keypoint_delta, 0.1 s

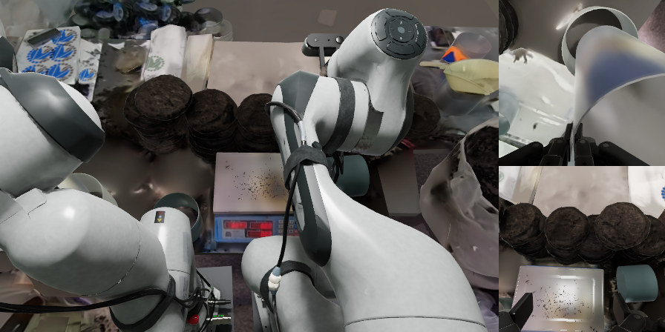R 165 528 469, -4 89 46, 100 2 4, 89. L -621 661 457, -31 92 -24, 51 -5 -86, 6. Camera 1092, 2 87 50, 100 -3 0

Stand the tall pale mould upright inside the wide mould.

L496551504501503507506502496
